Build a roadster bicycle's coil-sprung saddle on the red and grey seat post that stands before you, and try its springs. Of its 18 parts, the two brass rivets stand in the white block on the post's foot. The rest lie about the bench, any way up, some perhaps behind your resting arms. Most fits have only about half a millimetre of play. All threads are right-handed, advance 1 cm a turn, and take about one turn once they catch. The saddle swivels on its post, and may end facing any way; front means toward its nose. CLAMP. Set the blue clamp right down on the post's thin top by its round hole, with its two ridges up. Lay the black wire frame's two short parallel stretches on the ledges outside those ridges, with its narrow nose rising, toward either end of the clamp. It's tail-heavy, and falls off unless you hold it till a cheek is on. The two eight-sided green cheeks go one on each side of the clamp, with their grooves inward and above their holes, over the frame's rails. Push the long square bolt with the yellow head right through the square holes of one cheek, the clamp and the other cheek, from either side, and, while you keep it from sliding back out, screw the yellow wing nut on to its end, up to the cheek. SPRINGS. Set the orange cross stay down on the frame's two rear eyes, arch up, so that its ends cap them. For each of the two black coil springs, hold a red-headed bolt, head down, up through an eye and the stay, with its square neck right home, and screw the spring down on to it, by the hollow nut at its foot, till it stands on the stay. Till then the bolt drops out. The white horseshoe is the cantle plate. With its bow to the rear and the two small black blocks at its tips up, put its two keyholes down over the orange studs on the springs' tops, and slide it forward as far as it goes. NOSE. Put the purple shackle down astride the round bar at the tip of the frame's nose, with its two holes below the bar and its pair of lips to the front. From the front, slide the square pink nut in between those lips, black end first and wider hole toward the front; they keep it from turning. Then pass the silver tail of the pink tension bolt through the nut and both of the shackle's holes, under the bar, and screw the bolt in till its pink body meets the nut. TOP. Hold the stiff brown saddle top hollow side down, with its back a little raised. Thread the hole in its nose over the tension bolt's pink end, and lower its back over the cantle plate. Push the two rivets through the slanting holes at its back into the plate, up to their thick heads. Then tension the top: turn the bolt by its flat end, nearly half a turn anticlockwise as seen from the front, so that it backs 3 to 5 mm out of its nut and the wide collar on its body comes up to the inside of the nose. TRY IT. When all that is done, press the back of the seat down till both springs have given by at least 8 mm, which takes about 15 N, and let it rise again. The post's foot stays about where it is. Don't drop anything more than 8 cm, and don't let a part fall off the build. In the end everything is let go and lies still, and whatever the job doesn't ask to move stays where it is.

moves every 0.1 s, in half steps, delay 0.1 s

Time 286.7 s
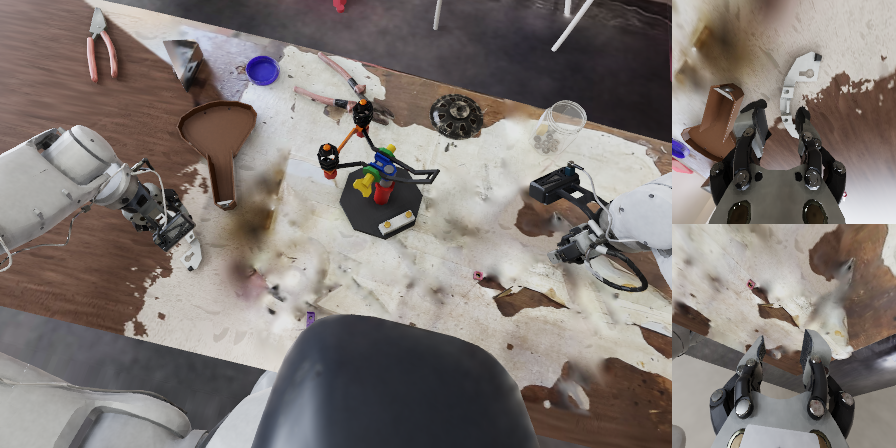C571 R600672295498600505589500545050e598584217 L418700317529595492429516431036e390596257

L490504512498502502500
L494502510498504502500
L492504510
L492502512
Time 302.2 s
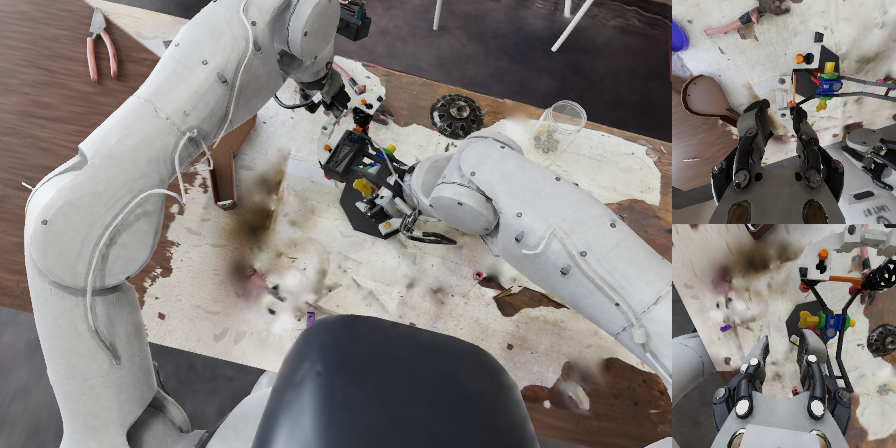C571 R512660315456585529549496587040e587588236 L500651354519597517581494442029e441593280

R480528465496490493500e498506509
R476536456496486493500e500508510
R472548445494484491500
R482532465497490495500
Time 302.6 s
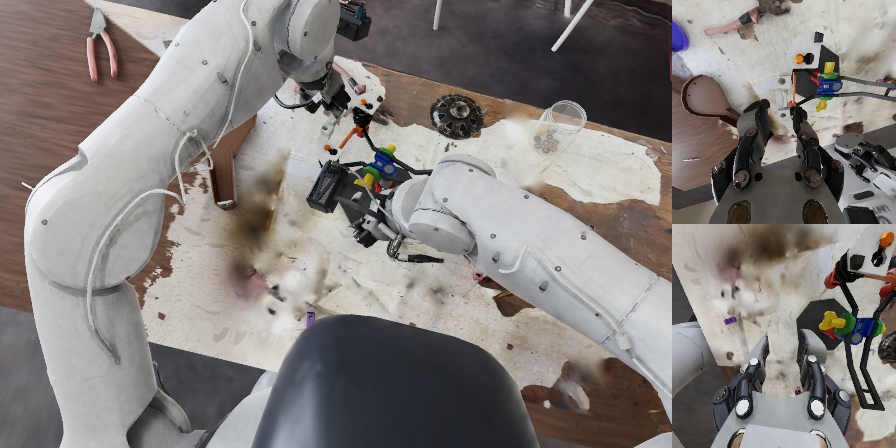C571 R508666307458588523541496591040e586588237 L500651354519597517581494442029e441593280

R480530465497490495500
R476538456496486493500
R470548445496482491500
R482532465497490495500
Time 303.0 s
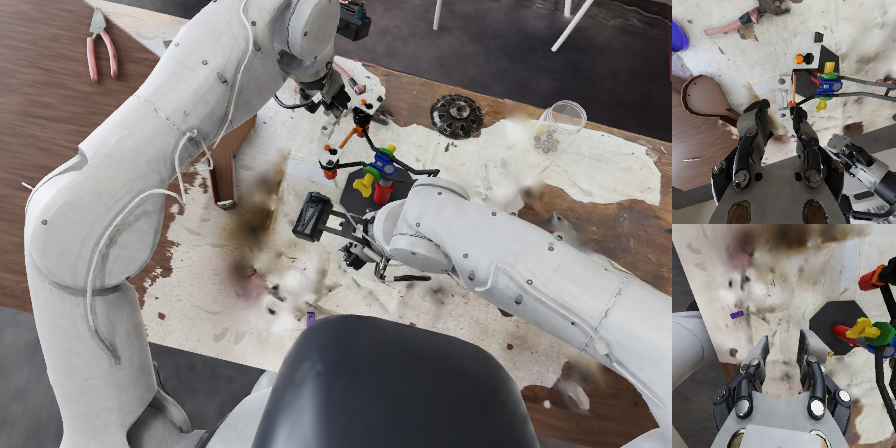C571 R503674298461590518533496594040e583588238 L500651354519597517581494442029e441593280

R482530465497490495500
R476538456496486493500
R469548443496484489500e481514525
R482530465496490493500e492514518
